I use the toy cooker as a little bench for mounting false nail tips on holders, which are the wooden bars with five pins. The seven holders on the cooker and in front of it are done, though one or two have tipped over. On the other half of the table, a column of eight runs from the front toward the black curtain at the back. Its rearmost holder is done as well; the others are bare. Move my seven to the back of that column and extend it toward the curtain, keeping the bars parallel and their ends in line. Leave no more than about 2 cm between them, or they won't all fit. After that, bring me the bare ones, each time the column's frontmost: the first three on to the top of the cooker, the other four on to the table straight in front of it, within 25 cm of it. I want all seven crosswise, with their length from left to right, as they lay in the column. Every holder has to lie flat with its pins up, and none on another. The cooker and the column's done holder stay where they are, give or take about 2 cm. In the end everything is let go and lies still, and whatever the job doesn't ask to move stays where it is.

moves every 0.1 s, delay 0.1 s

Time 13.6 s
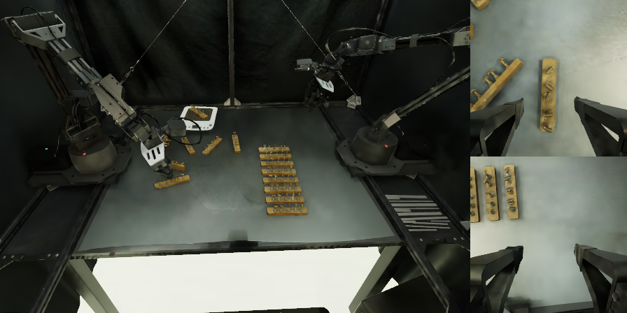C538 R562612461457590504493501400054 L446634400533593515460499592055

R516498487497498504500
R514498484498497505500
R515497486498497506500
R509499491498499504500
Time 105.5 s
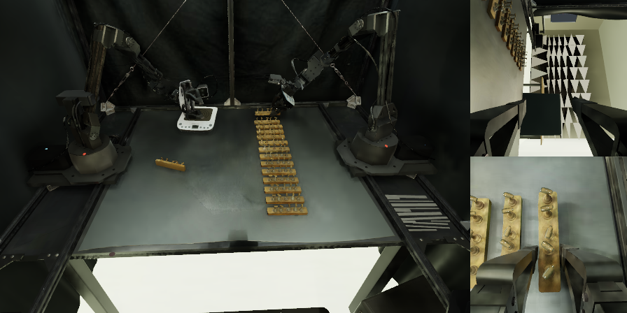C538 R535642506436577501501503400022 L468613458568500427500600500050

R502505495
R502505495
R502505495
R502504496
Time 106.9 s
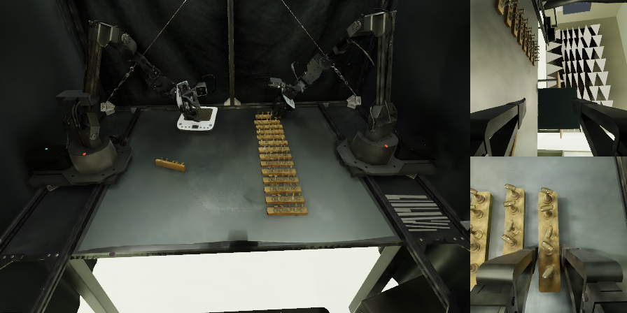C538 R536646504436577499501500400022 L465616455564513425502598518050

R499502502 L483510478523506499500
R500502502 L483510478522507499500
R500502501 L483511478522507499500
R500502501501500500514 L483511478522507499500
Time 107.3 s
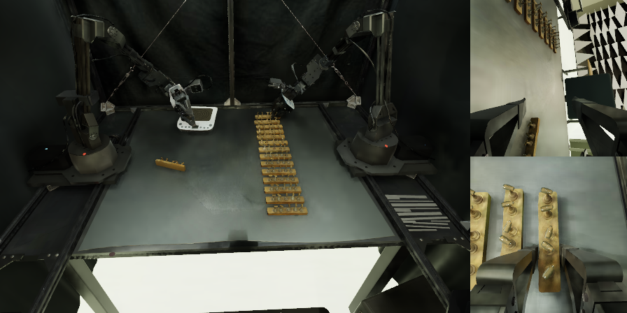C538 R535646505436577499501500400022 L460620449560533427505589545050

R500502501501500500506 L483511479522507499500
R501489501 L483511479522506499500
R501477499 L483512479522507499500
R504466495 L482512480522507499500
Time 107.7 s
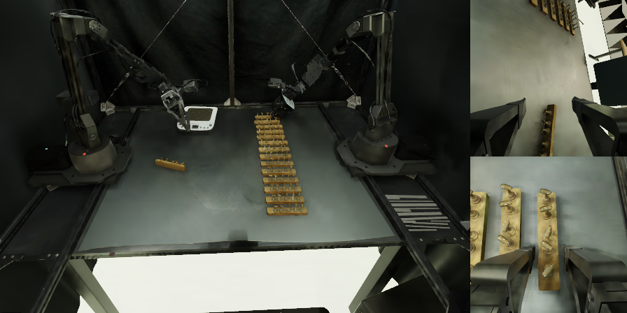C538 R536646505436577499501499400028 L455623443555552434510574567050

R506459491 L482513480521506499500
R512464483502499500500 L482513480521506499500
R517472476 L482513480522506500500
R519477472 L482514480522506500500
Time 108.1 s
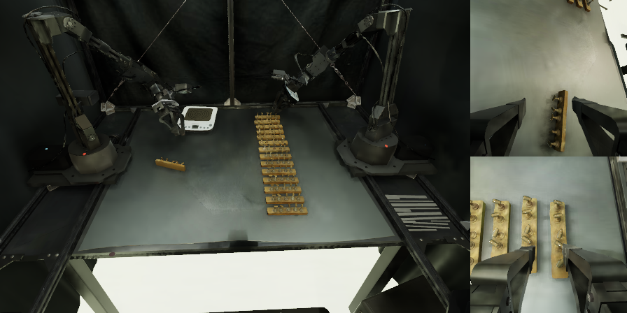C538 R539635500437577499502500400028 L449626438552567447516553583050

R521480471501500499500 L482514480522507500500
R522481470 L482514480521507500500
R521482470500500498500 L482515481521507500500
R521483470 L482515482521506500500
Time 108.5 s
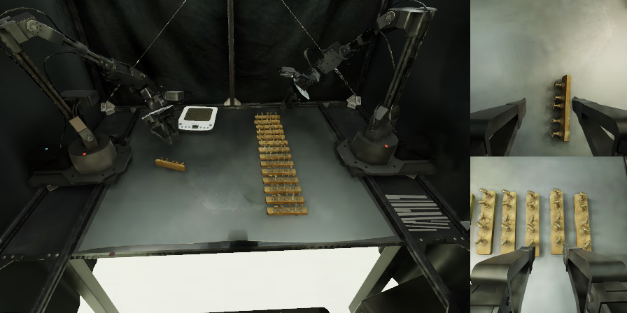C538 R546629490438578499503500400028 L445629431549579463524528593050

R521484470 L481516482521505500500
R522485470500500499500 L483514484519505500500
R522485470 L485513487516505500500
R522485470500500498500 L490510493510503501500
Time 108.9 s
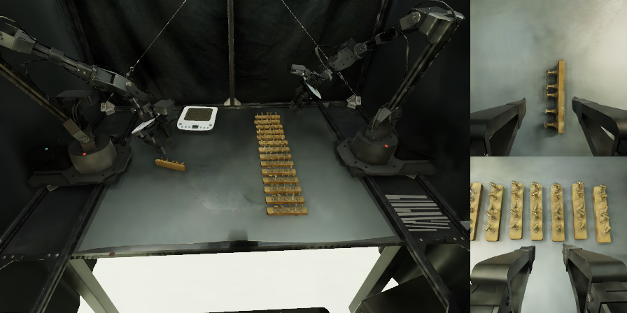C538 R553623479438579498503501400028 L440632425549585480530505595050

R522486469 L494508497504501501500
R522487469 L495507500
R522488470499500498500 L495507500
R521488470 L495507501
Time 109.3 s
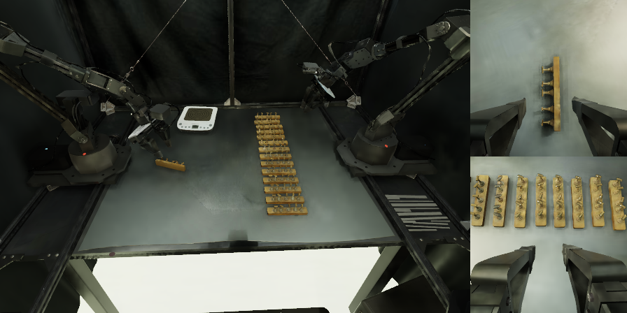C538 R561617468440580499504501400028 L439633424549586484532499595050

R521488470499500498500 L496507501
R514493480 L497505501
R512495483 L498504500
R512495484499501498500 L499502500
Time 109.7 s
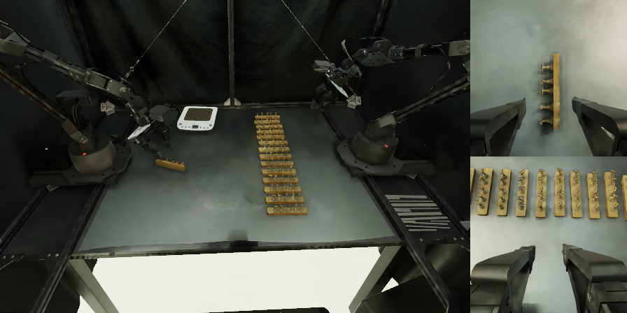C538 R568613459441580499505502400028 L438634424548586484532499595050

R512494484 L499502501
R508497490
R507498492
R506498493
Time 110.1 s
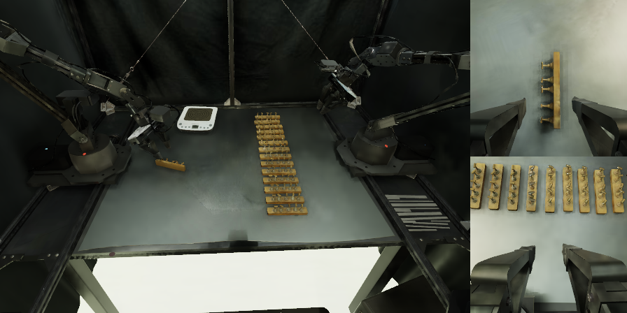C538 R571611454441581499505503400028 L438635424548586485532499595050

R506498492
R505498493497501499500
R504499495
R504499496
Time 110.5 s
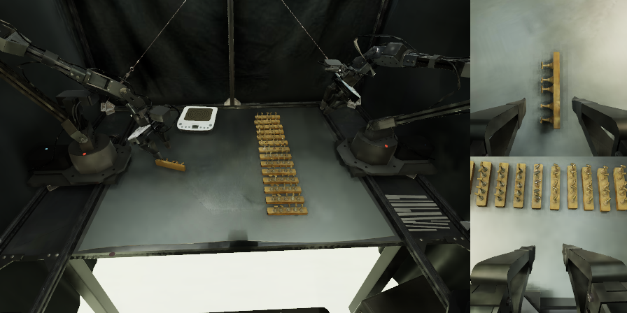C538 R573610452442581499505502400028 L438635424548586484532500595050

R504499496
R504499495
R503500497
R502501499
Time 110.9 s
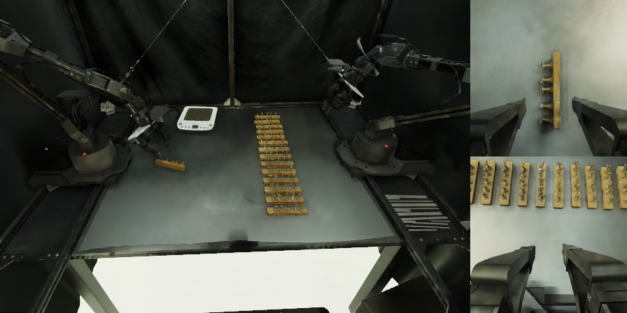C538 R574609450442581499505502400028 L438635424548586484532499595050

hold
hold
hold
hold
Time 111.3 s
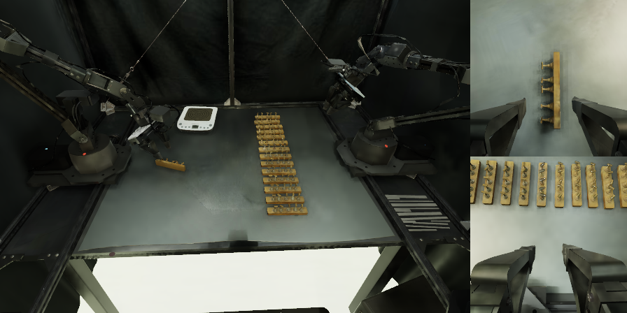C538 R575609449442581499505502400028 L438635424548586484532499595050

L500511500
L500524500
L500529500
L500528500
L500518500
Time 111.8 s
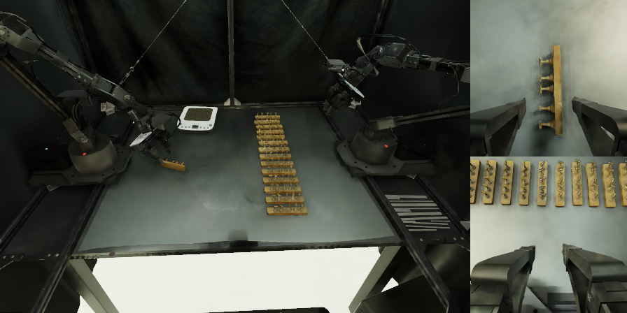C538 R575609450442582498504500400028 L438642424548586484534498594050

L499511500
L499505500
L499502499
hold
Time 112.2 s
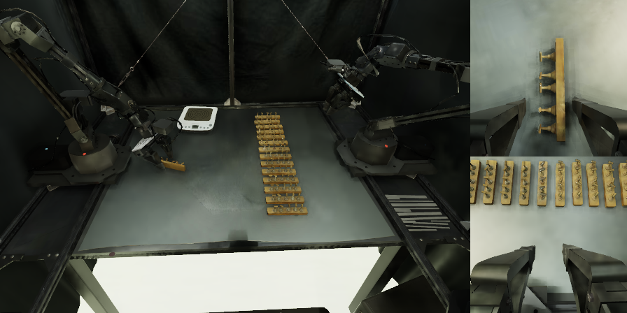C538 R575609450442582498504500400028 L438646424548586485532499595050

hold
hold
hold
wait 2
L500500500501501500460
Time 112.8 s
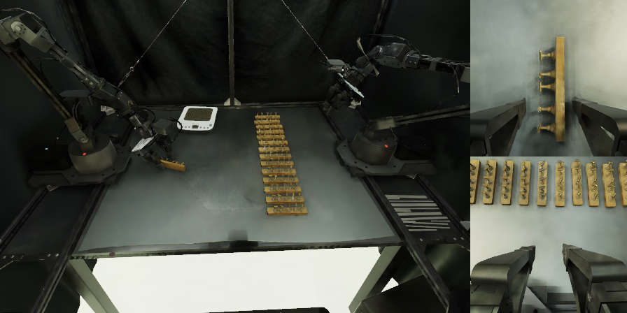C538 R575609450442582498504500400028 L438646424548587485531499595050

L500500500501501500460
L500500499500501500464
L501499500500500500473
L501499500500500500473
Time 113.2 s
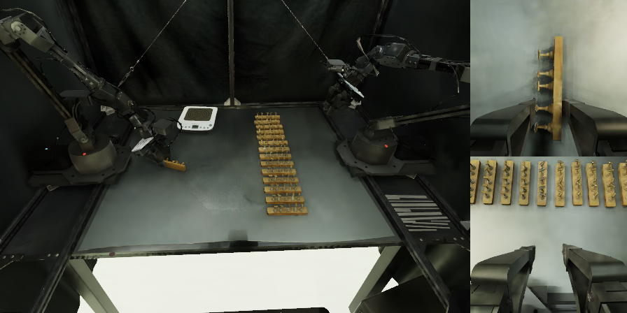C538 R575609450442582498504500400028 L438646424548587485532499595027

L501499500500500500473
L501487500
L500476500
L502468500
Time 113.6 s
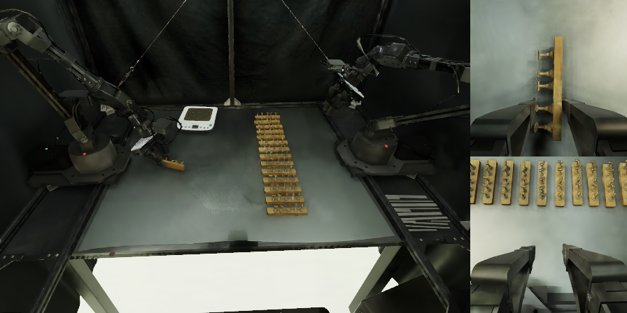C538 R575609450442582498504500400028 L437644424547587484530501595027

L505465501502503498490
L505476502502503498490
L505487503
L505494503
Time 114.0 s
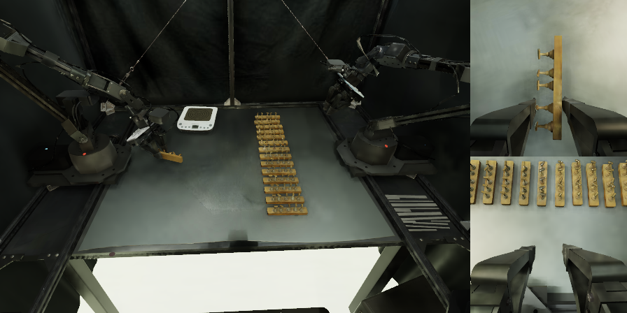C538 R575609450442582498504500400028 L436636423547587484532500595027

L506495503
L506495503
L506495502
L505496502
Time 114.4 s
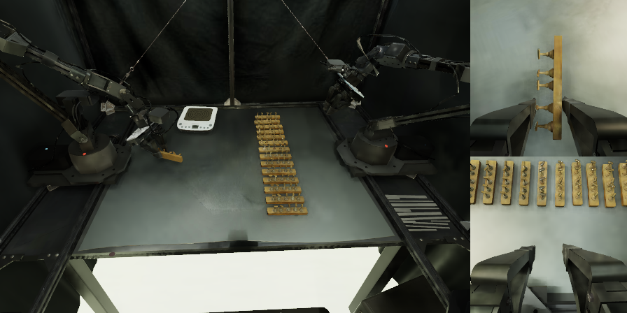C538 R575609450442582498504500400028 L437635424547587484533500594027

L503498501
hold
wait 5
L505497498504499500490
L509495497509498499490
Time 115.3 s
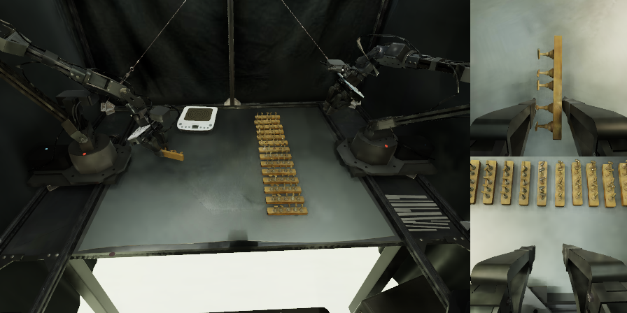C538 R575609450442582498504500400028 L438635424548587485531499595027

L512494496511500498490
L512494497512501497490
R488499494500500500521 L511494499511501497490
R478498489500500500521 L511494498511502497490
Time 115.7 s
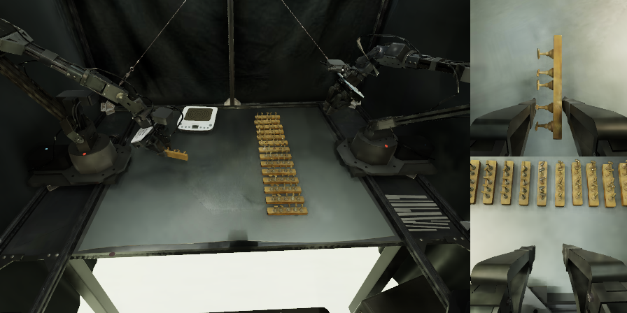C538 R575609450442582498503500400032 L441633423549587496527489596027

R468497482502497500511 L511495499511502498490
R466496482503497501500 L511495499511502498490
R464495483503497502500 L511495499511502498490
R464495485502498502500 L511494499512501498490
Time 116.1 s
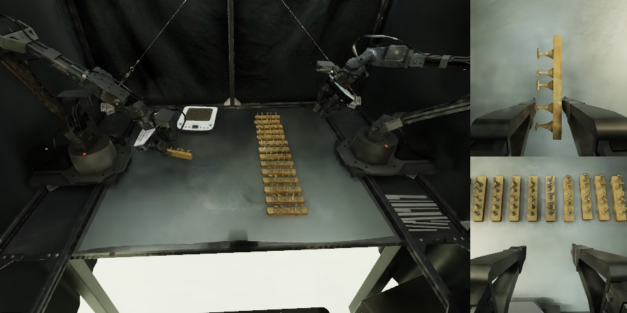C538 R564609444442581497502498400048 L445631422551586506525479595027

R464495485503498502500 L513493498514501499490
R464494485503498502500 L515492497515501498490
R463493484503498502500 L519490497519501498490
R463493484503498502500 L522487497522499497490
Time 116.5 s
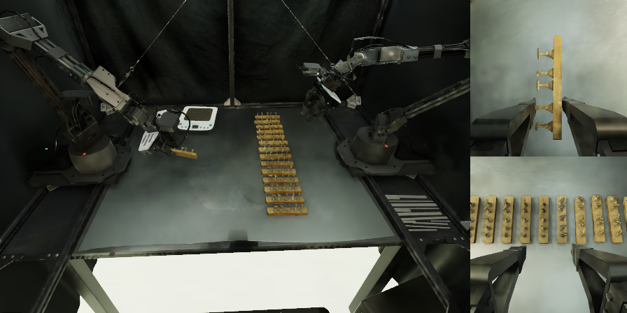C538 R552608437441581497502498400048 L449629421551584519522466591027

R462493484503497503500 L525486495524499496490
R462492484503498504500 L526485495524499496490
R462492484503498504500 L526485496524498496490
R462491483503498504500 L526485496524497495490
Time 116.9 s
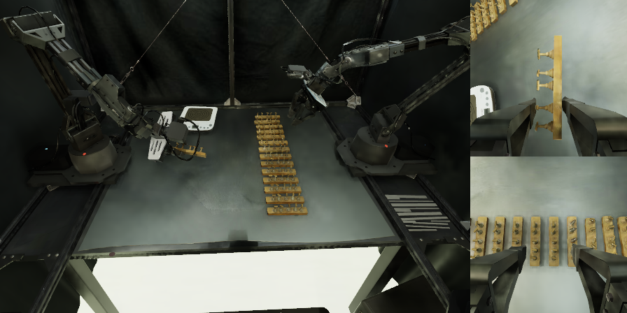C538 R540608431441581497502498400048 L457626419552575541519443580027

R462491483502498504500 L525485496524497495490
R462490482502498504500 L525484495524497495490
R462490482502498504500 L526484495524496495490
R462489482502498504500 L526484495524496494490
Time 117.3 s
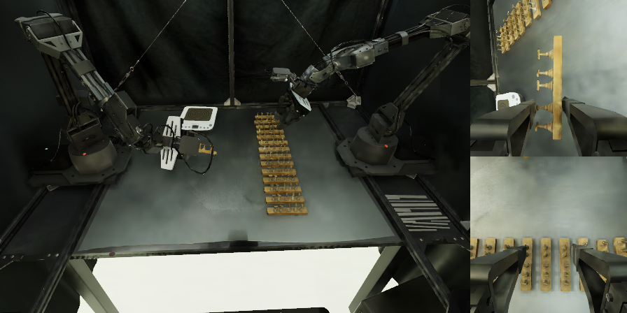C538 R527607425440580497502498400048 L466622417552558563514422561027

R462488481502498504500 L526483495524496494490
R462488481502498505500 L525482494523497494490
R474489487502497505500 L517485496515498495490
R477489488501497505500 L515486496514498496490
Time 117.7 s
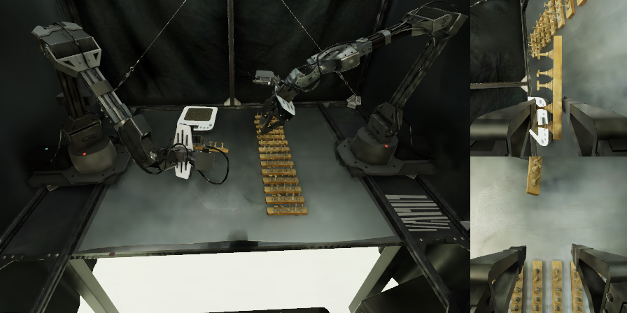C538 R515607419440580498502499400048 L474619415550538578508408539027

R477489489501498504500 L516485496515498496490
R477488488501498504500 L516485496515498496490
R481488489501498504500 L515486496515499496490
R484489490501499504500 L514486497514499496490
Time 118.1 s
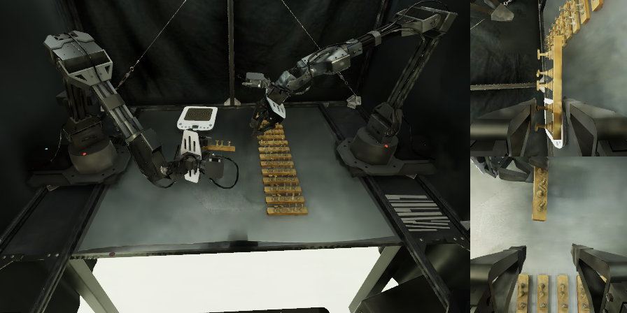C538 R509607416439579497503499400048 L479617414548525584506404526027

R487490492501499504500 L512486498512499496490
R489488493501498504500 L511487498510499496490
R491488494501498504500 L508488500508499497490
R492488494501498505500 L507490500507499497490
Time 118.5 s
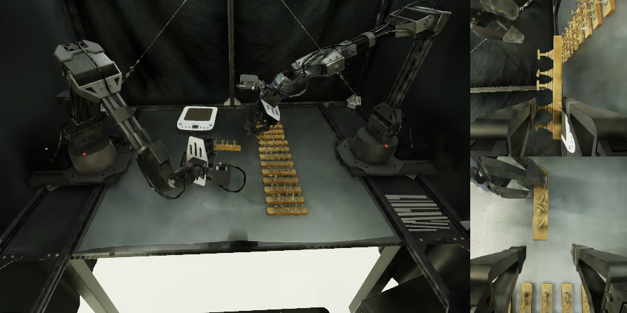C538 R505608414439579498502499400048 L483615412548512587504401511027

R492489494501498504500 L508492501507498497490
R491489493501498504500 L509493500508498497490
R492489494500498504500 L507492502507498497490
R495488495500498504500 L504491503505499497490
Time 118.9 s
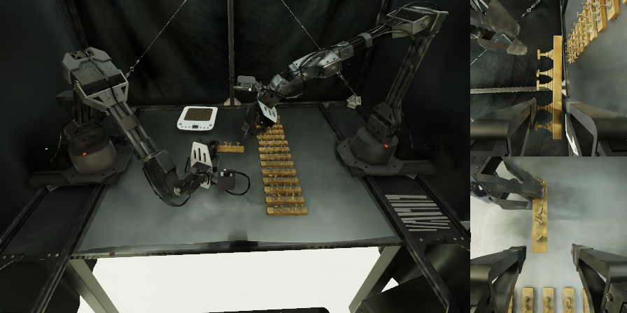C538 R503608413439579498502499400048 L486616411547505588503400503027

R496487496501498504500 L502490504503500497490
R497487497501498504500 L502490504
R498487497501498504500 L501490504
R498487497501498504500 L501490505
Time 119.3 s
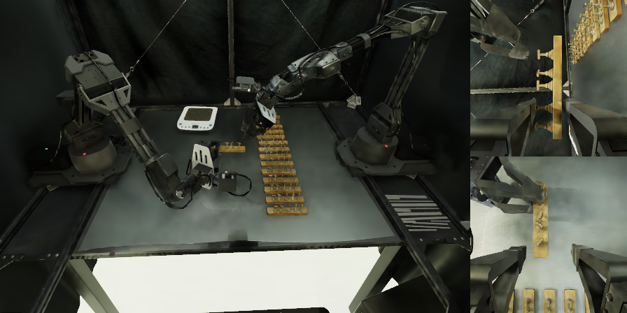C538 R502609412439579498502499400048 L486615411547502588503400501027

R498487497501498504500 L500492503
R498490498500499503500 L500493502
R499493499 L500495501
R500496500 L499496501
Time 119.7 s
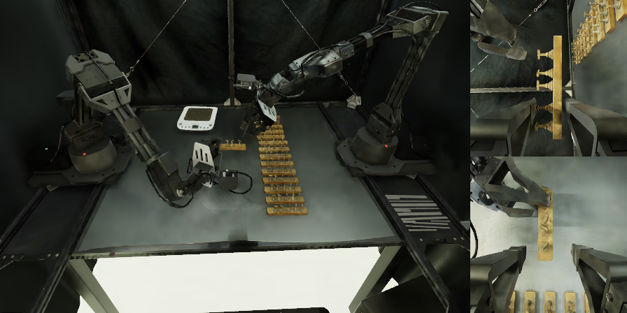C538 R502606412437577497504499400048 L487614412547500588501400500027

R500498500 L499498501
hold
hold
hold
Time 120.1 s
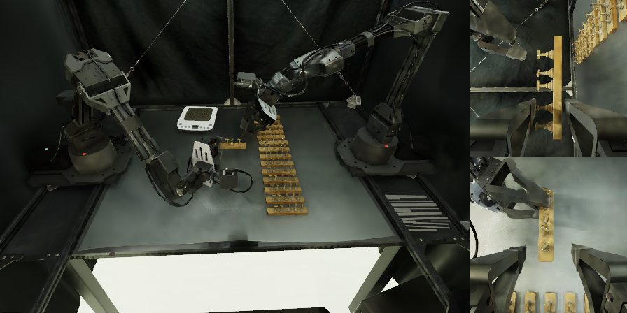C538 R502605411436577497504499400048 L486613412547500588501400500027

hold
R494510500
R489519500
R488525500
R488523502
R489519502
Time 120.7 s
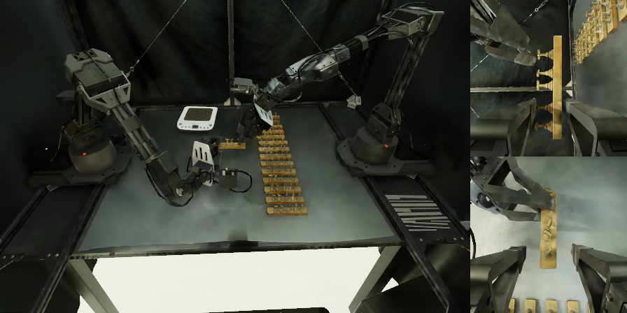C538 R499609410435576496505499400048 L486613412547500588501400500027

R490516502
R492514503
R493513504
R495510505
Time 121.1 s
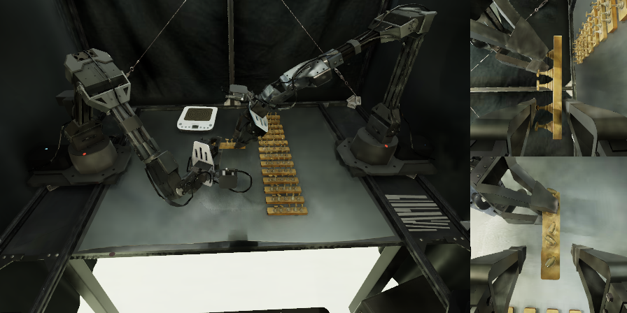C538 R496613410435576496506499400048 L486613412547500588501400500027

R495511504
R494510504
R494510504
R496508504
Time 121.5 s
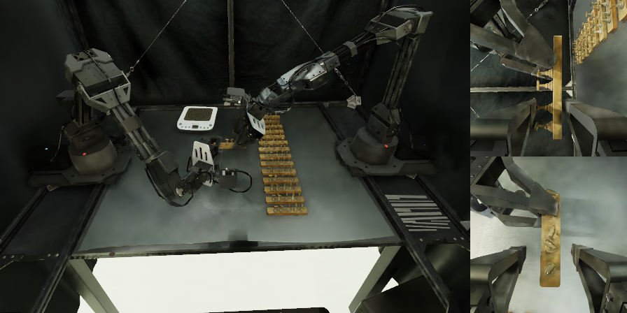C538 R494615410435576496506499400048 L486613412547500588501400500027

R498506505
R499506504
R499505504
R499505504
R500506504
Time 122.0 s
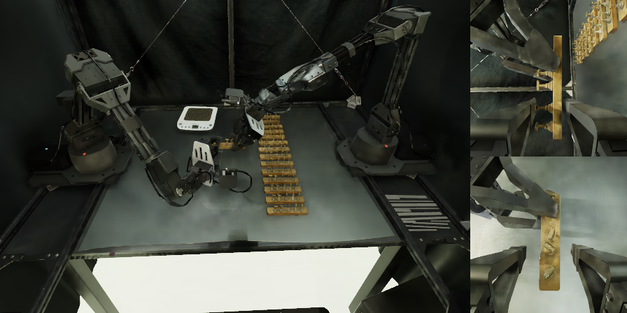C538 R494616410436576496506499400048 L486613412547500588501400500027

R500504503
R500502502
R500502501501500500460
R500501500501500500460
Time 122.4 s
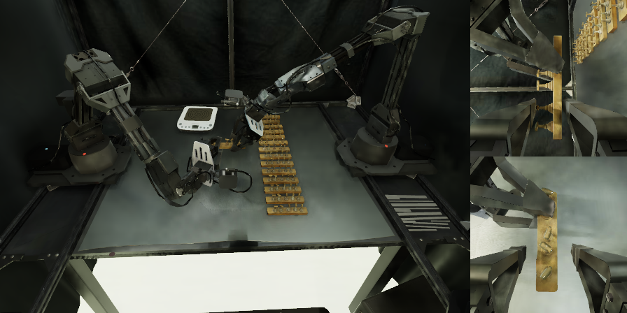C538 R493617411436577497504499400041 L486613412547500588501400500027

R501501500500500500466
R501501500500500500479
R500500500500500500479
R500500501500500500479
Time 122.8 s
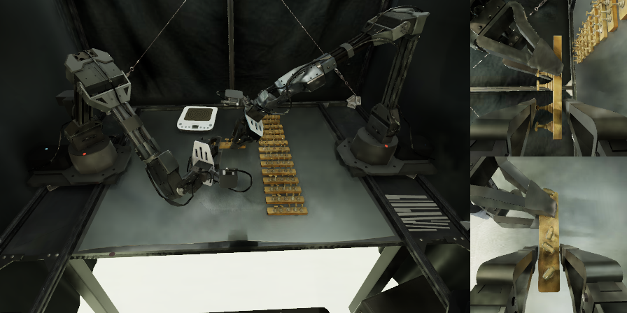C538 R493617411436577497504500400022 L486613412546500589501400500027

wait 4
L500500500500500500525
L500499500500500500525
L500500500500500500520
R501500498
R501500497
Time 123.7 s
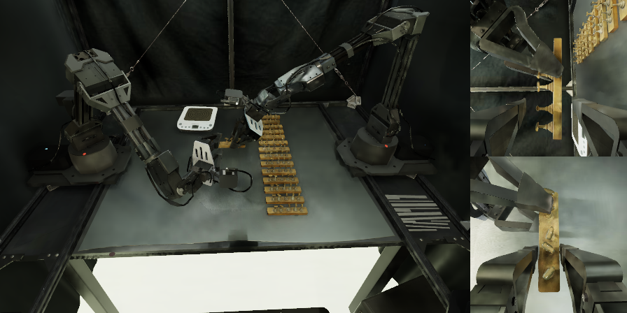C538 R493617411436577497504499400022 L486613412546500589501400500050

R501500497
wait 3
L494500489
L488500479
R505502509 L485499470
R509504518 L484500466
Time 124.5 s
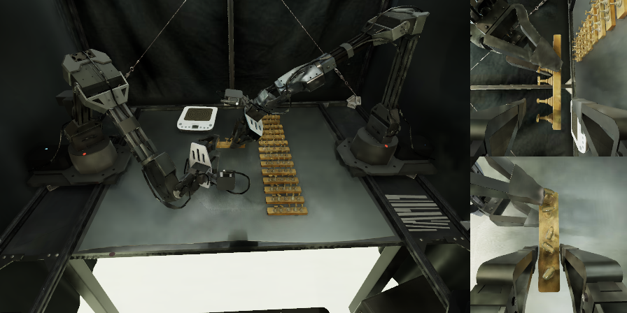C538 R494617411436577497504500400022 L484613409546500589501400500050

R512503530 L487502474
R513501538 L491503481
R514501540499503501490 L496503490
R514501539499503501490 L499503495
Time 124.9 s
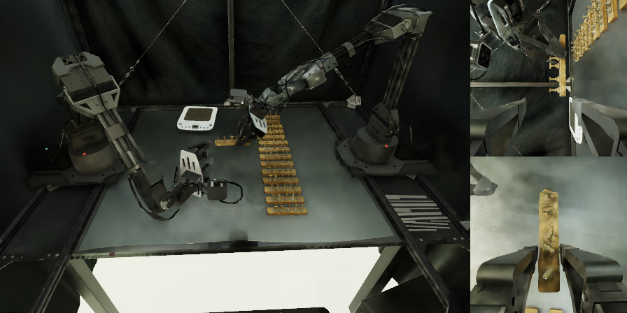C538 R498620420437577497506501400022 L480612400547500588500400501050

R514502538499503501490 L500503498
R515503538498503501490 L500503498
R515503538498503501490 L501503498
R515503538498503501490 L501503498
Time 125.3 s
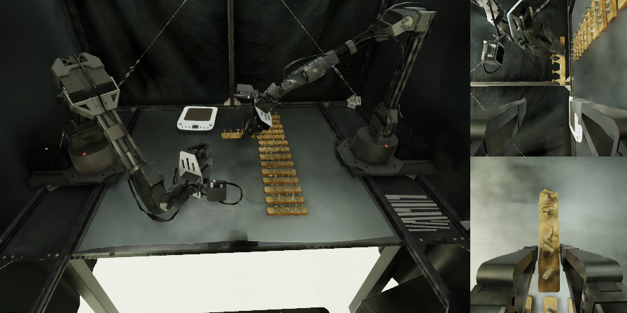C538 R503622433437578497506502400022 L480613400546500589500400500050

R515503538498503501490 L500501498
R516504538498504501490
R515503538498504501490
R516504537498503501490
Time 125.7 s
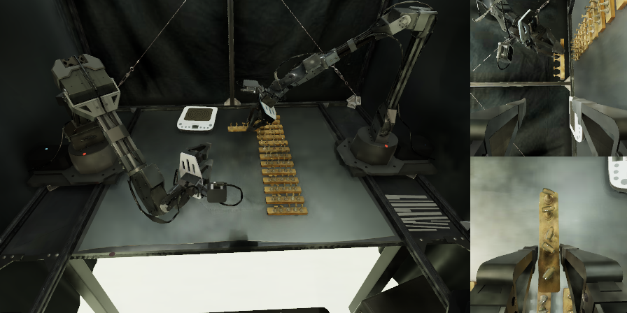C538 R507624446436577498506502400022 L480613399546500589501400500050

R516504537497503501490
R516505537497503501490
R516505537498503500490
R517508536498503499490
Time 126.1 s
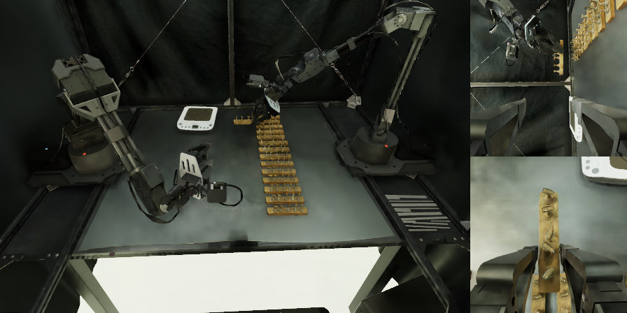C538 R512624459435576499505502400022 L480613399546500589501400500050

R517509536498502499490
R515507536
R514506538
R514505538
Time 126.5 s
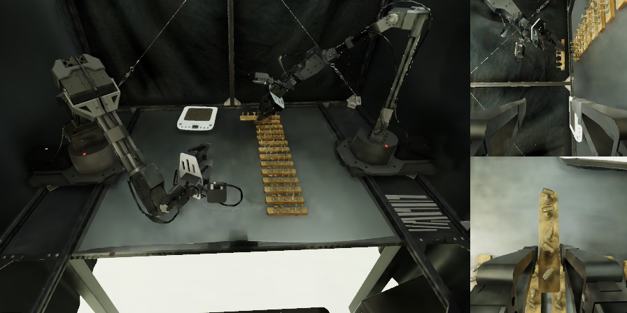C538 R518627471437577499504502400022 L480613399546500589501400500050

R514504538
R514504539
R513504538
R513504538
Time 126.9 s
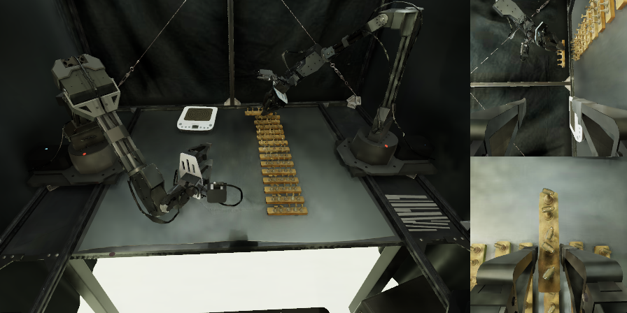C538 R523629484437578499503501400022 L480613399546500589501400500050

R514504538
R515505538
R515505538
R515504538
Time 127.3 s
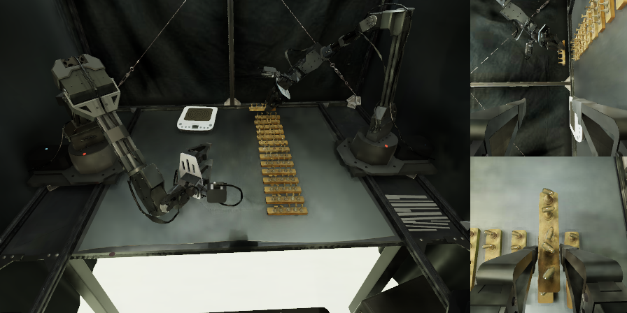C538 R528631497437578499503501400022 L480613399546500589501400500050

R515505538
R514506538500501501490
R510504526
R508509520
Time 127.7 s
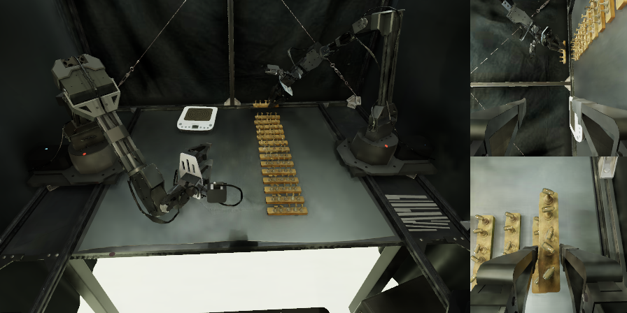C538 R533633509437578499502501400022 L480613399546500589501400500050

R505512517
R505514516
R504508512
R503507508
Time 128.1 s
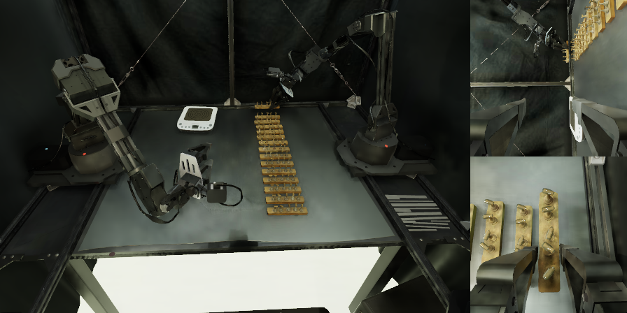C538 R535638514437578499503501400022 L480613399546500589501400500050

R500508505
R500509505
R501507505
R501506504
